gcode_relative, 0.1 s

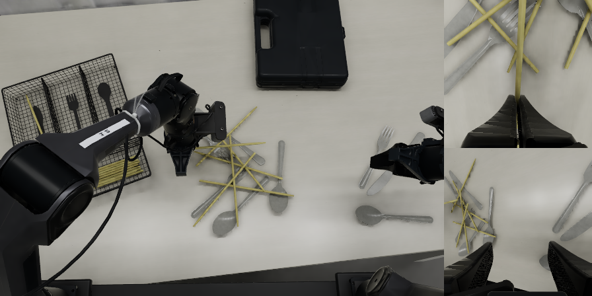R 234 -331 145, 24 49 -84, -5 -85 -52, 59. L 312 59 55, 0 0 -100, -100 -1 0, 4. Camera -2 0 849, 37 -3 -93, -3 -100 2

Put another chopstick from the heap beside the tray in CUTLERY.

T1 G91 G1 X0.0 Y0.0 Z0.0 A0.0 B0.0 C0.0 S59.5
T2 G91 G1 X0.2 Y-0.1 Z6.5 A-0.1 B-0.1 C0.0 S0.0
